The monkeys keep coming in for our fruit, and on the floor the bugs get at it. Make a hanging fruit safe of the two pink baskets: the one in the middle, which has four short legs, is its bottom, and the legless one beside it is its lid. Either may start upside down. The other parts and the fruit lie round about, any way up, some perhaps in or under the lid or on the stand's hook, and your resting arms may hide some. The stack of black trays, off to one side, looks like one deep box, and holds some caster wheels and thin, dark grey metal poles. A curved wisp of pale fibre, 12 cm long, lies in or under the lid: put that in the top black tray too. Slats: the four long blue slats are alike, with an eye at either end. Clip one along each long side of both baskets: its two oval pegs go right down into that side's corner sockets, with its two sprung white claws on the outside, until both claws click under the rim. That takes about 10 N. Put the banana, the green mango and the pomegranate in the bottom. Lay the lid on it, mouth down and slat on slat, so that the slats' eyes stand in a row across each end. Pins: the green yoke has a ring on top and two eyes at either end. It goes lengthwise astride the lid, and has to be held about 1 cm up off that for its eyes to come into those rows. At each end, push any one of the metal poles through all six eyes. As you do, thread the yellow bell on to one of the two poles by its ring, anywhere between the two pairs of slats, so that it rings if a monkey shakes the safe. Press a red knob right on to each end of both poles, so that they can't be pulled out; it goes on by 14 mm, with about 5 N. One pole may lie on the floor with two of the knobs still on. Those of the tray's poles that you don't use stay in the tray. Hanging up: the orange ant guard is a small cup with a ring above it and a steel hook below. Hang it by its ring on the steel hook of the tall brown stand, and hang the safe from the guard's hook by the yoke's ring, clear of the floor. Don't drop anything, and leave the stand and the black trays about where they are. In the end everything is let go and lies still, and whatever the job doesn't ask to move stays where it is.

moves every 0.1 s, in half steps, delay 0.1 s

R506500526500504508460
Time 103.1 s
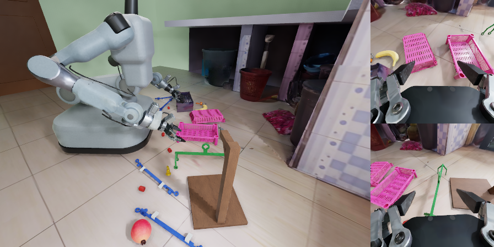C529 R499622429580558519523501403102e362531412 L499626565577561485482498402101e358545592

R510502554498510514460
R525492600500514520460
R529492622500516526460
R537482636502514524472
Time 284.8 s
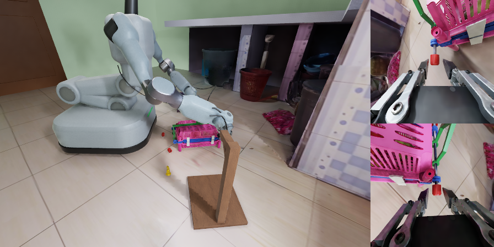C529 R567655468525580555591460516038e467555416 L557655531563567460424564487036e453561617

R462464460496500498482 L458458552480470488481
R448476464494498500488 L453474566476462490486
R448478464494496500500 L459476574472456488500
R444482462494496500500 L461474574472454486500
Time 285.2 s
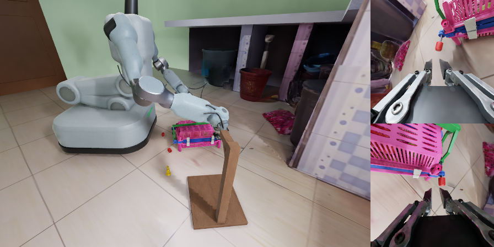C529 R558649459526581552590461517021e457551405 L549647543577555467436566461018e438559625

R440486460494498500500 L457478576474454488500
R434488459492496500500 L459478580474454488500
R430490461490496500500 L461480580474454488500e414510481
R428492459488496500500 L461484584474454488500e418512473
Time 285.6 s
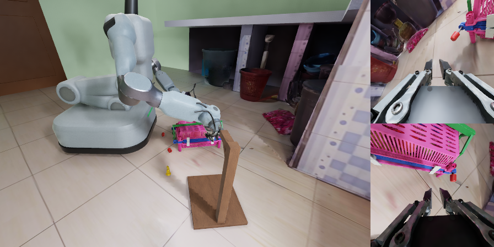C529 R544647451523584549590462522021e447545395 L542642559590542486461560431018e421561624

R422494459486494502500 L461486588474452488500
R422494459484492502500 L461488592476450488500
R422494459484492502500 L461488590476450490500
R420496459484492502500 L461490592478450490500
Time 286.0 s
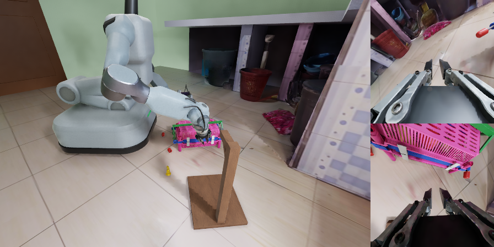C529 R530646444521588542589466529021e438538388 L535639574594534508489549413018e408563619

R420496459484492502500e454456472 L463488592478450490500
R422496459482492504500e458456476 L463492590476448490500
R424494457480492504500 L465490592476448490500
R428492457480492502500 L467492590478450492500
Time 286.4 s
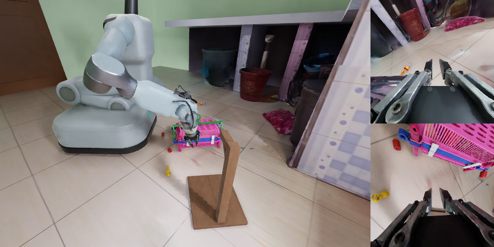C529 R511646434516594530588473539021e429528381 L526637595586532540531530410018e398566610

R426494461480492504500 L469492590478450492500e472516450
R430496465482492504500 L471494586476448492500e480518444
R438494465482492504500 L469496586476448494500
R444496466484492504500 L475494586476448494500
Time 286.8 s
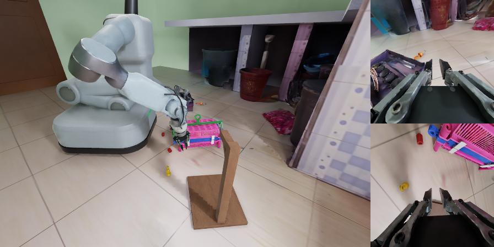C529 R497645427512598518586481547021e425517378 L518637613568538563563513424018e393569600

R450496470486494504500 L479494584476448494500
R458496472486494504500 L483494580478450496500
R464496474486494504500 L485496578478450496500
R466496476488494504500 L489498572476452494500
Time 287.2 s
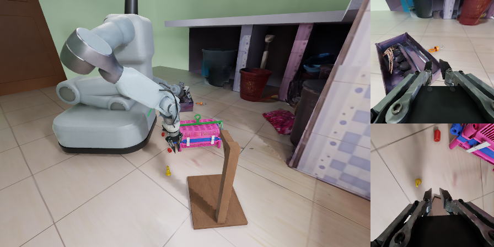C529 R486644421508599509584489553021e423511376 L512639629542550576587501451018e397573592

R466498476488494504500 L491500568476452496500
R468498476488494502500 L491504564478454498500
R468496476488494502500 L496504560478454496500
R470498476488496504500 L496508558478456498500
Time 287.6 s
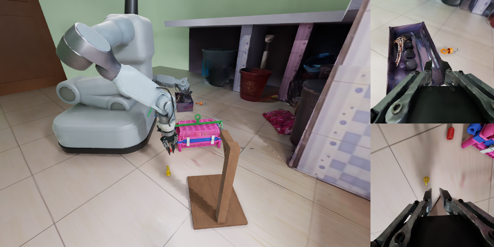C529 R479644418505600501582495557021e422508376 L509640641517563576598493483018e407578587

R472502478490496504500 L498510556480458498500
R484518482494496502500 L498520546486470498500
R492530484 L498530536492480500500
R500528488 L494530522496490500500
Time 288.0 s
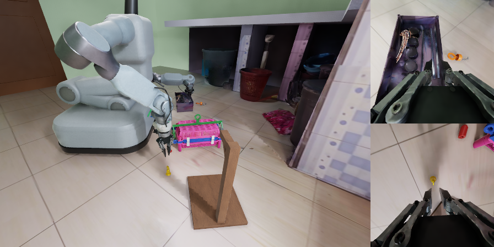C529 R474646415503600496580500560021e422508376 L509644650500572569599491509018e419581585

R502520488 L498520514
R504510490 L498508508
R504504490 L498502506e500498512
R504500492 L500498506e500498512
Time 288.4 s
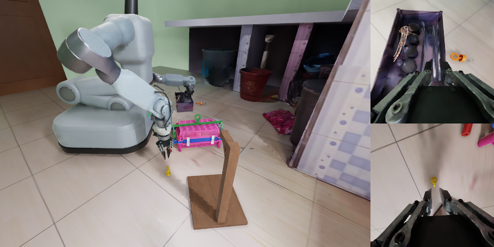C529 R474650415503600496580500560021e422511376 L508647652498573568599492512018e422581585

R504500492 L498498506
R504500492
R504500492
R506500492
R506500492
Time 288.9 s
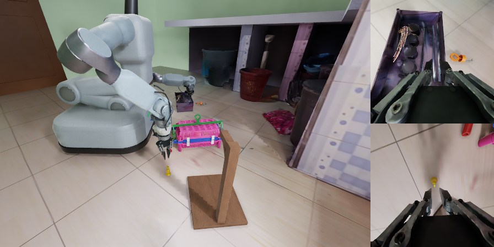C529 R474650414503600496580500560021e422511376 L509647653498573568599491512018e421580586

R504498494
R504498494
R504498494
R504498494
R504498494
R504500496
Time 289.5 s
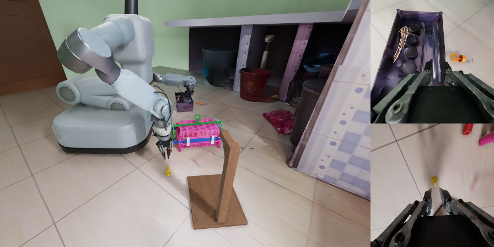C529 R474650414503600496580500560021e422511376 L508647653498573568599491512018e421580586

hold
hold
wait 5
R502514500 L500508502
R502526500498498500500 L500516506
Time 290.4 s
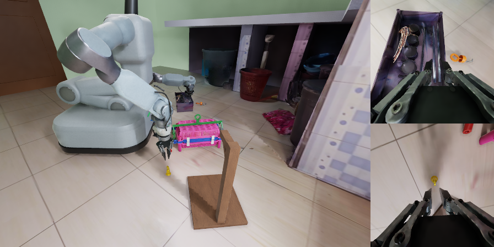C529 R474650413503600495580500560021e422512377 L508647653498573568599491512018e421580586

R500534498 L500522508
R496534496500498500500 L502520508
R496530494 L502518506
R494528494 L502516506
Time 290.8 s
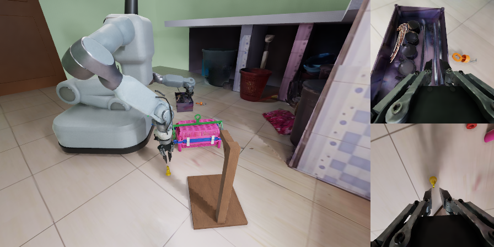C529 R475656413504600495579500561021e422517378 L508652654498573568599492512018e422580586

R494524498 L502514506
R496520498 L504514508e506496516
R496518498 L504514508e506496518
R496518498 L504512506
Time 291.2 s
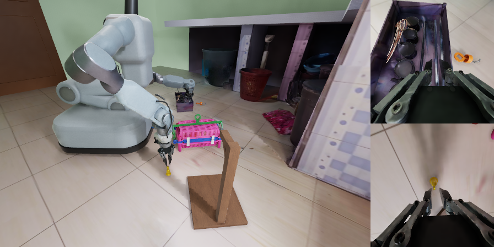C529 R475660413504600495579500561021e423520379 L507655655497573568599491513018e422580587

R496514498 L504514502
R496510498 L506514504
R498504498500500502480 L506508502500500500482
R498502500500500502480 L504502500500500500482
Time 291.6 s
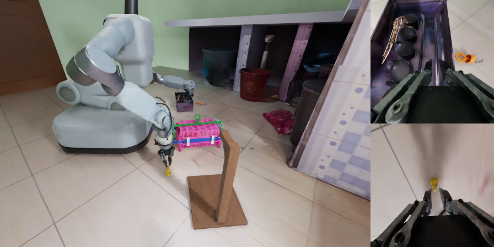C529 R475663413504600495579500561016e423522379 L507658657497573568599492512014e423580589

R498500500500500500489 L504498498500502500490
L504498498500502500493
R496502500 L504498500500500500493
R496502500 L504498500500500500493
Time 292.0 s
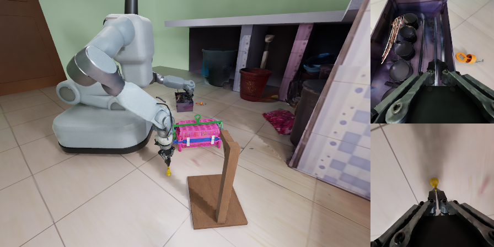C529 R475663413504600495579500562005e423522379 L507658657497573568599492512008e423580589

R496500500 L504498498
R494500500 L504498498
R494500500 L504498498
R496502500 L504498498
R496502500 L506498500
R496500500 L504498500
R496500500
R496500500
R496500500
R496500500
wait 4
R500486500 L502472500
R500470500 L502444500
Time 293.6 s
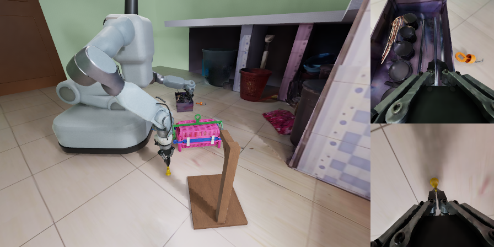C529 R475663413503600495579500562005e423522379 L508657657497573568599493512008e423580589

R500466510500496500496 L500432494502510498493
R498470522500492500496 L496434488502520498493
R496478540498488500496 L484444472500536498493
R494484550498486502496 L482446462502550498493
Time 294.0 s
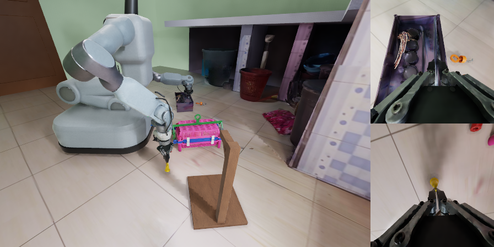C529 R474657414503600495577501563005e422518378 L507646655502573569600493505008e417579591

R493488562500484502496 L474452456504554498493
R494488560500482500496 L476456452502554498493
R493488566500480500496 L474466448502554500493
R491486568500480502496 L474474446502556500493e396422541
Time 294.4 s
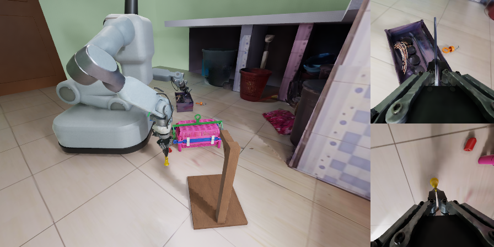C529 R472654425502600493568504573005e423522379 L504636646532571563592491463008e391567600

R489486574502478502496 L470488440500556502493e408416541
R491488574502476502496 L466496442502554502493
R487488580502474502496 L468504440502554502493
R489486582504474502496 L465514436500554504493
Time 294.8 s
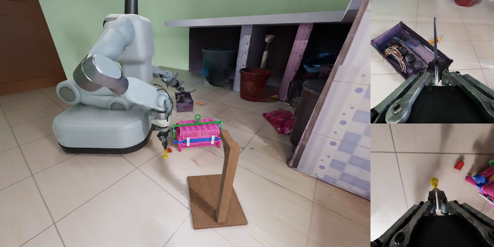C529 R469652439502600493556505583005e425529382 L500633633555570545570492429008e374550610

R489488584504472502496 L465518436500554504493
R491488582504472500496e504552526 L463520436500554502493
R491490584506474502496e504552530 L463522436502552502493
R491492580504474502496 L461526438502552504493
